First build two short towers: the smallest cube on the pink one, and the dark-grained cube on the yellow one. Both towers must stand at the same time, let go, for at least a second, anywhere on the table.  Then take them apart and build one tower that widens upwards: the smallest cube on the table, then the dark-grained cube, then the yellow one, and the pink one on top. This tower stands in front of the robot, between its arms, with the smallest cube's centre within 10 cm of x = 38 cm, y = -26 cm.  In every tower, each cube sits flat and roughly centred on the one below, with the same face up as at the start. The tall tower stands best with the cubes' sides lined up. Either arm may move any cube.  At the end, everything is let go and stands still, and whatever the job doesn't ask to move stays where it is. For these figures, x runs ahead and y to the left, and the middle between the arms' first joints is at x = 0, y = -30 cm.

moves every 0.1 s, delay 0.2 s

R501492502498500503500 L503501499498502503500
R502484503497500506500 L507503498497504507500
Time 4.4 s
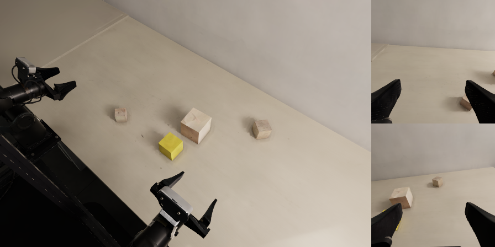C555 R506656309560523577576513437100 L400659407566525570574493433100

R507471510494501511500 L514505497494508513493
R512462515493502515500 L520506495493512517493
R520459524490503517494 L526508494491516520491
R526460531490504518494 L529511493491517521494
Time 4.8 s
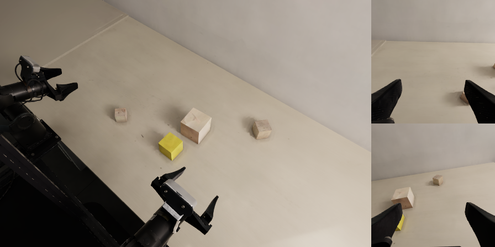C555 R507650311558531575574518436100 L402661407567535566571497430096

R534468539489506519494 L532515493490519522492
R539474543488508518500 L533518493490519522494
R543485550487508516495 L534522493491520521492
R545493553487509516500 L535525491490521521494
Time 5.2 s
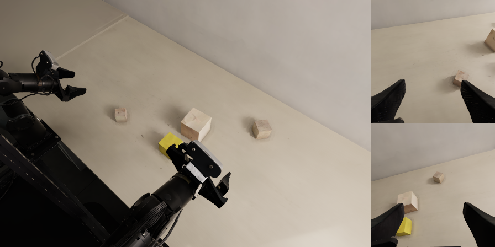C555 R516637321553550568567525430093 L410665405566557549557505418085

R546505556487510515500 L535531489490522520491
R546513556487510514500 L536535488490522520494
R544523555487510512495 L533538486491521519492
R543529553487511510495 L531540485491520518495
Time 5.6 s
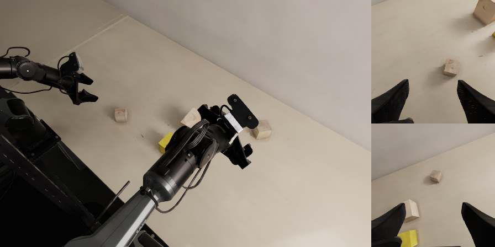C555 R531635340548569555554526420089 L421674402558577527535506406074

R540537551488511509495 L523536485492516515495
R538543548488511508500 L518529487494513511500
R535550544489511507500 L511517491496508506500
R532554541489511506500 L506508494498505503500
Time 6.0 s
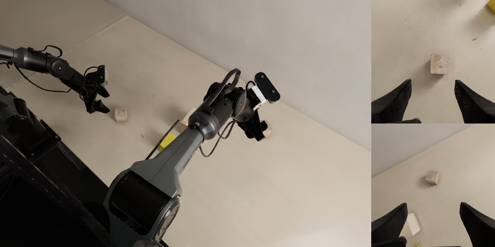C555 R545646358543582538541520411083 L429687399544589508515502401067

R528559536489512505500 L503502496
R526562533489512504500 L502501496
R522562527489511503494 L502501496
R519561522489511502494 L502501497
